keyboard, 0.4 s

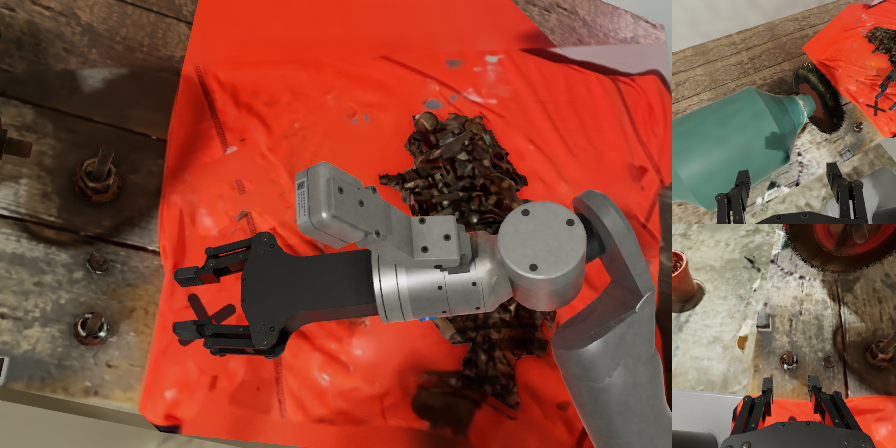R 147 634 254, -83 56 -4, -4 0 100, 34. L -177 428 198, 39 58 71, 88 -2 -47, 72. Camera 727, 34 83 44, 92 -38 0

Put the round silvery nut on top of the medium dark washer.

R> w2
